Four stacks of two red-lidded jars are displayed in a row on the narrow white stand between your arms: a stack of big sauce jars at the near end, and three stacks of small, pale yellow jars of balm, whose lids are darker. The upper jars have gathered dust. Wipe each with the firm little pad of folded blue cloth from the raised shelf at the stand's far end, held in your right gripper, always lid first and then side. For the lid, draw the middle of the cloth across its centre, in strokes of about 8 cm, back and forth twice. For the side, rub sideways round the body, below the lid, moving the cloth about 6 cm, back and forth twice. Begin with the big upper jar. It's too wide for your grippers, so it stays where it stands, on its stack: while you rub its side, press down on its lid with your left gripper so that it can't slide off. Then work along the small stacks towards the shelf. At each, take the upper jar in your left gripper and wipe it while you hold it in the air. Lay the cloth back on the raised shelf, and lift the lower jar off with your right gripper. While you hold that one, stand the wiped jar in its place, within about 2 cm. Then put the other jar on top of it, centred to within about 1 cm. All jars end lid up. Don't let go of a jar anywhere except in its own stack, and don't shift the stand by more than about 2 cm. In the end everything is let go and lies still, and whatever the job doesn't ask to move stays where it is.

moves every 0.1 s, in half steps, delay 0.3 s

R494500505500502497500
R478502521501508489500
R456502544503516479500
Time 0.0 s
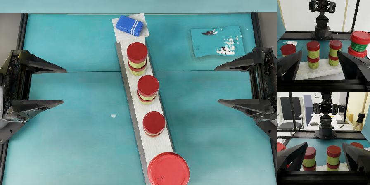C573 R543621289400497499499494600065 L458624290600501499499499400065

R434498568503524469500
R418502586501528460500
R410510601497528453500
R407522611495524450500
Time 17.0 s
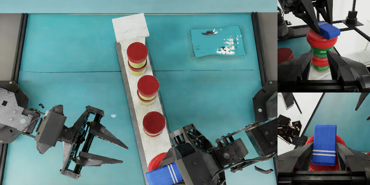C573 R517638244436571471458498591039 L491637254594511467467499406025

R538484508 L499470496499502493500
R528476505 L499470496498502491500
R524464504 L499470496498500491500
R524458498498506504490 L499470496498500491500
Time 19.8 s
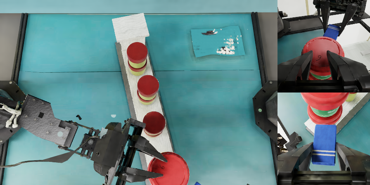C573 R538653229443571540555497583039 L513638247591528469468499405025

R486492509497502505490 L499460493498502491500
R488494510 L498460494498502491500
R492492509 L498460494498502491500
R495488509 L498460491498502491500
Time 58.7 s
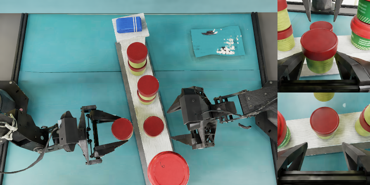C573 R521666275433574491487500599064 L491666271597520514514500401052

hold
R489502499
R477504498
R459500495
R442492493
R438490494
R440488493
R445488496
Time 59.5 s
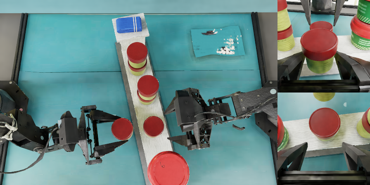C573 R517668274435575491486500599064 L491666271597520514514500401052

R453488497
R469488500500500503476
R481486503501502502476
R488484505500502503486
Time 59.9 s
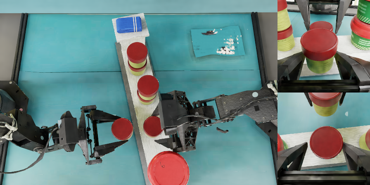C573 R509669272435575491486500599059 L491666271597520514514500401052

R490484503501500504487
R490484503501500504487
R490484503
R491472502
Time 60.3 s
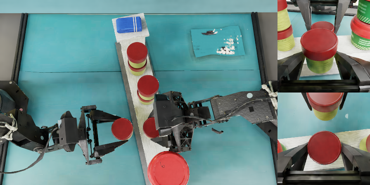C573 R508669272435576491486500599054 L491666271597520514514500401052

R491460502
R503438503
R512416505498500507490
R528412508499500508490
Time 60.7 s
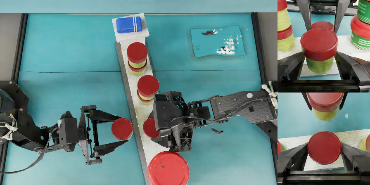C573 R508668273436577492486499599054 L491666271597520514514500401052

R538418508499502508490
R549430509499502506490 L510500502
R557440510 L521502503
R559446508 L545504507
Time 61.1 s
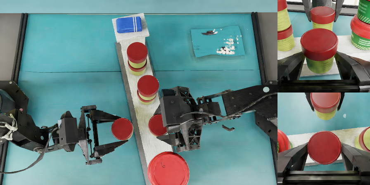C573 R513657273435575492486499599054 L491666271597520514514500401052

R559448508 L566500510
R548458504 L577500514497498500490
R537468501 L578498513
R521482501 L571504511
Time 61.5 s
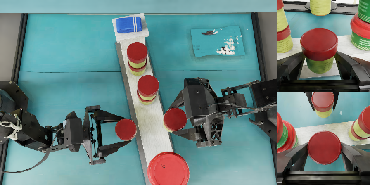C573 R524647275434575492487499599054 L497668272597521513513501401052

R508490501 L562510509
R503496500 L545514507
R500494500 L529518504
R500494500 L519518505
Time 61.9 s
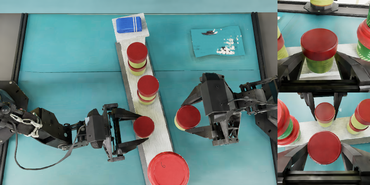C573 R528645275434575492487499599054 L507670273597522513513501401052

R500494500 L514514504
R500494500 L512506505499498498514
R500494500 L508506506498498501513
R500496500 L506502508498498501510
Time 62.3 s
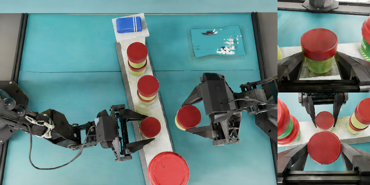C573 R528645275434575492487499599054 L510674273597521513513501401052

L508494506
R489496499 L507494505
R477496498 L507492505
R455494496 L495490504
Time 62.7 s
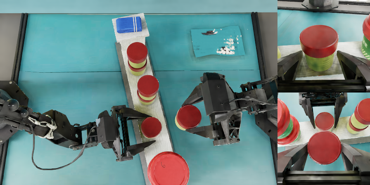C573 R528645275434575492487499599054 L510675273597522513513501401063

R435488494 L484486503
R425484492 L459478498
R423484491 L441466492
R428488495 L434456487
R435496500 L434452487
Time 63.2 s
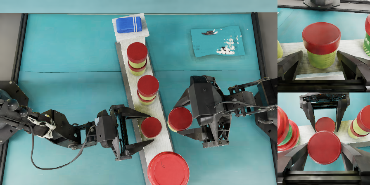C573 R520646274435576492487499599054 L507676274596523514515501401063

R452504501 L441444492
R467508504 L452442493
R478502505 L468454496
R485498507 L475462498
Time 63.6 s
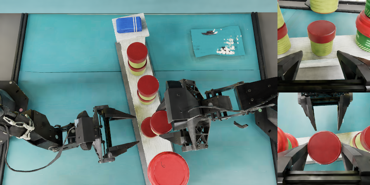C573 R511648272436576492486499599054 L496669272597522514514501401063

R491498508 L477466498
R491500508 L481466495
R495502507 L482472494
R496504508 L486478496
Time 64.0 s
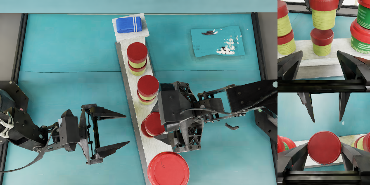C573 R509649272434575491486499599054 L490661272597521514514501401063

R498502510 L492486496
R496502508 L492488496
R498500507 L490486498
R498498507 L489484496
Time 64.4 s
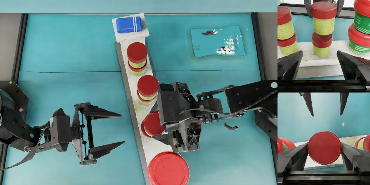C573 R508650272434575491486499599054 L488658271597521514515501401063

R498498507 L489482496
R498498507 L492488496
R498498507 L496494498
R498498507 L499496496
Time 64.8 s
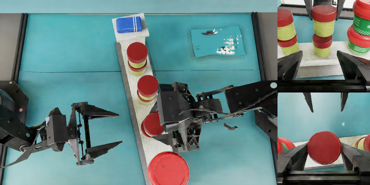C573 R508650272434575491486499599054 L487655271597521514515501401063

R498498507 L499496496
R498498507 L500496497
R498498504 L500498497
L500496497
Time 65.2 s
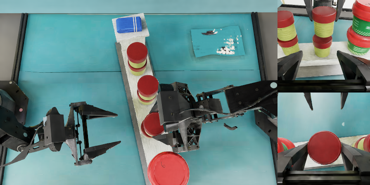C573 R508650272434575491486499599054 L486655271597521514515501401063

L500496497
L500496497
L500496497
L500496497
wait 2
R494506499
R492514499
R492522499
R496528501
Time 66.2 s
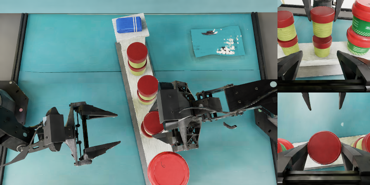C573 R508651273434575492487499599054 L486655271597522514514500401063

R500520500500500500514
R500510500500500500511
R503508500502500499508
R503506500
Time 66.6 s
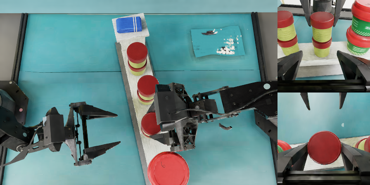C573 R507653273433574492487499599060 L486655271597522514514500401063

R511496501
R518486500
R534464503 L500498510
R545446504 L499496521
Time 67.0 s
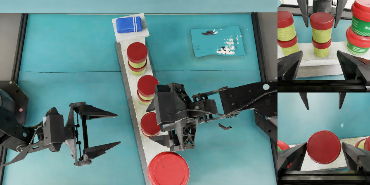C573 R507653273433574492487498599064 L486655271597521514514500401063

R538446523 L500494547
R529454541 L499498571
R510472562 L498496582
R495484572496500501500 L497498581
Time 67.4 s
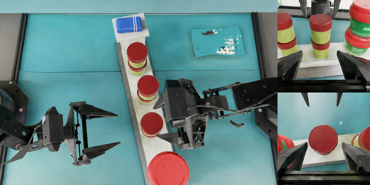C573 R513645276433574492486498599064 L487653274597521512512500401063

R483488574 L497500578
R479484572495502504500 L497500578500498500500
R477488569 L505516569
R477488569 L510530559
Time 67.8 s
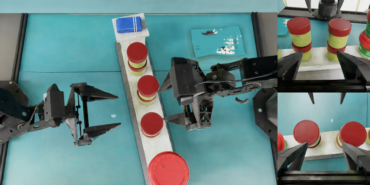C573 R513643287434574492485498599064 L487652285597520513513500401063

R475488570 L512542537
R476488572495502504500 L512544521
R476488572495500504500 L506532511
R476488572 L502518509
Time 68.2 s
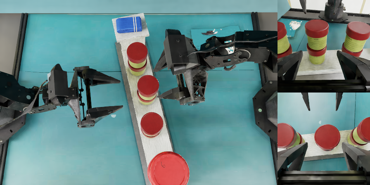C573 R510643302433574492486498599064 L489654295597519513513500401063

R476488572 L500512510
R476488572497500503500 L499510511
R478488570 L499510511
R476484572497500505500 L499510511
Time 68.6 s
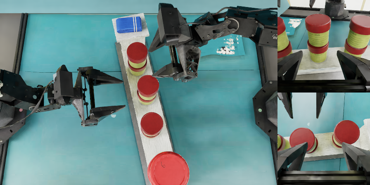C573 R507642315433574492485498599064 L489656294597520512512500401063

R476484572497500505500 L499510511
R476484572 L499510511
R476484572 L499510511
R478484570 L499510511
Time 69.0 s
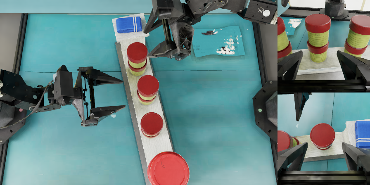C573 R504641327432573491486498599064 L489656294597520512512500401063

R477484569498498507500 L499510511
R477486563498498507500 L499508508
R482488544 L499508508
R485500526 L499508508
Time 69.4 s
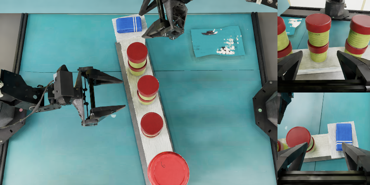C573 R501641342432573491486499599064 L489657295597520512513500401063

R483508514 L499508508
R483512511 L498506507
R485506510 L498506507
R488500507 L499506506
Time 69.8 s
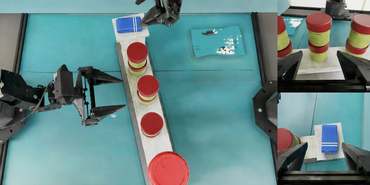C573 R499644347432572490485499599064 L489657295597520513513500401063

R490498503 L499506506
R490498500 L499506506
R490500498 L499504506
R492506496 L499504506
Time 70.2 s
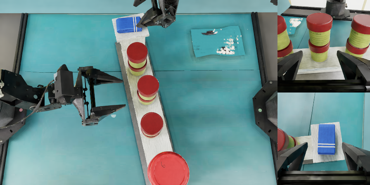C573 R498647349432572490485499599064 L489657295597520513513500401063

R493504495 L498504504
R496500493 L498504504
R498498491
R498496488 L500504503
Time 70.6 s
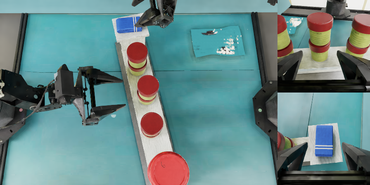C573 R497648350431572491485498599064 L489657295597520513513500401063

R500496490
R498494491
R498494491
R498496491
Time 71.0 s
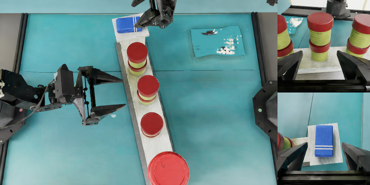C573 R497649349431571491486499599064 L489657296597520513514500401063

R498494491
R498494491
R498494491
R498494491
R498494494
R499494493
R501494494
R499496496
R499496496
R499494496
R499494496
R499494496
R499496496
R499494496
R499496496
R499496496
R500496497
R499496496
R499496498
R499496498
R500496500
R500496500
R500496500
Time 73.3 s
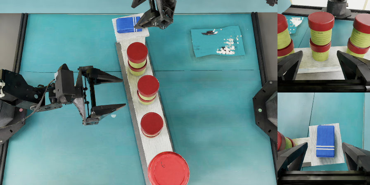C573 R496649349430571490485500599064 L489658296597521514514499401063

R500496500
R494504499501502502500 L508500501
R489512499 L520498502
R483524498500504500500 L542496504
R479538499 L560490507
R480550501499504498500 L566488508
R482552500 L565490509
R486548502 L563490507
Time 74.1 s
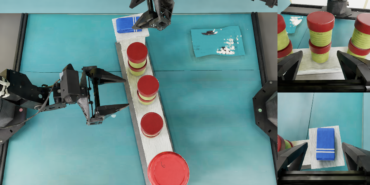C573 R494651348429570492487498599064 L495659297597522513514500401064

R488544502 L560490507
R494532502499502496460 L550490508
R497524500497502497460 L542488507
R498518501497500497474 L528486503500500497471
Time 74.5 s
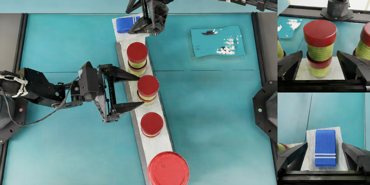C573 R491656348429570492488498599064 L504659298597522513514500401064

R500516503497500497486 L517484502502500496471
R500516500497500497486 L510486500501500494483
R498516501499500496486 L508484501499500496484
R502504499 L508484501499500496484
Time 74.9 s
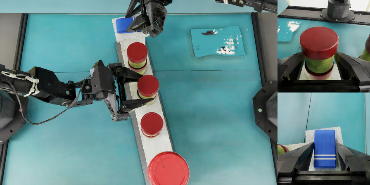C573 R491656348429570493488498599039 L508659298597522513514500401051

R503492497 L508484501500500497484
R506464492 L507470499
R508442488 L507458499
R505418488 L506428501501494494490
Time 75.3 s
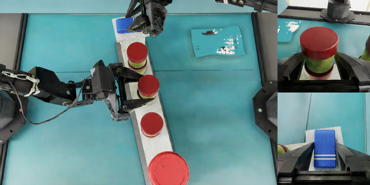C573 R492656348430571492488499599039 L508659298597522513514500401051

R505408491 L504402502501486492490
R508412485 L504388499500476490490
R513418479503498503490 L502388490500470490490
R517424468504496505490 L501406492495464491490
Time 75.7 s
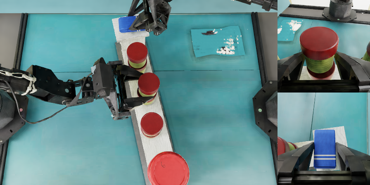C573 R494645344431572491488501599039 L508652301595524520520502402051

R519432461503494503490 L499418496492460491490
R524444451503492503490 L498436501494456489490
R529460444500492500490 L497450500495456491490
R532470442500492500490 L499466498496456493490
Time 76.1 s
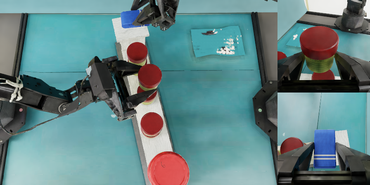C573 R498633338430571490485499599039 L508641301588523541541504409051

R533474439499490498490 L500474497498456494490
R534476441499490498490 L500474497499456496490
R533480439500490497490 L500474497499456496490
R532480442500492497490 L502472496501458494490
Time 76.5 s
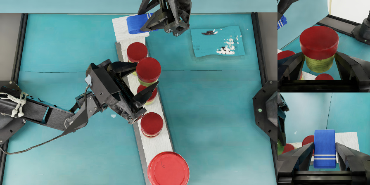C573 R503626327430570486478498598039 L507637302574522564565502424051

R531480440499492498490 L501474494501458494490
R531480440499492498490 L499478496501458494490
R531482440499490496490 L501484494501458494490
R530482442499490496490 L502492493501466494490
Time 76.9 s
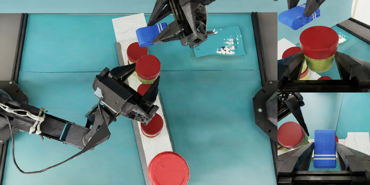C573 R509621317431570482473498596039 L506636304556521580582503443051

R528484440499490496490 L502498496500474497490
R517494465497496497490 L502494493500486497490
R514498470497496497490 L504486492501496494490
R514500473499496496490 L505480491
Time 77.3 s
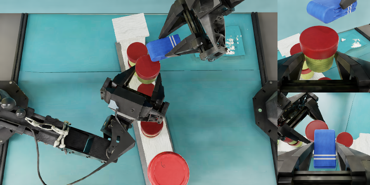C573 R515616306432570478467498594039 L506638304536520591593503463051

R513498469499496496490 L505478491501502494490
R506504479 L506478492501502494490
R498516486499498496490 L506480492501502494490
R492528491 L506480492501502494490
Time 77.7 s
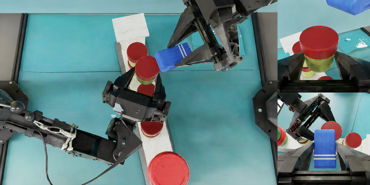C573 R519613300433570476464498593039 L505639304533520592594504466051

R490530491499498496490 L506480492501502494490
R489524496 L506478492501504494490
R487522503 L505478491501504494490
R485526504 L505478491501504494490
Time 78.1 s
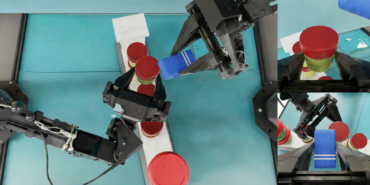C573 R519614297434570474462498592039 L505639304532520593594504466051

R482530507 L506478492501504494490
R482532507 L506478492501504494490
R482530507 L506478492501504494490
R484526506 L505478491501504494490
